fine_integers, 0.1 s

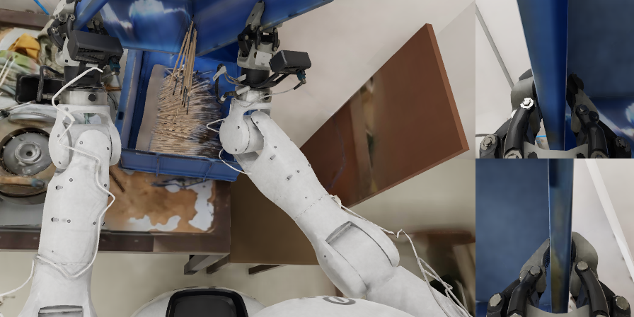R 637 42 402, 74 4 67, 33 -89 -32, 13. L 593 353 392, 84 7 53, 32 -87 -38, 18. Camera 132 208 850, 39 -22 -89, -1 -97 24
63681,4165,40159,-10998,2237,-24411,1303,59271,35334,39218,-12951,2509,-23013,1845

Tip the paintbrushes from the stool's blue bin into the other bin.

62921,4089,40637,-10341,2282,-24775,0,58903,35448,40231,-12190,2476,-23398,0
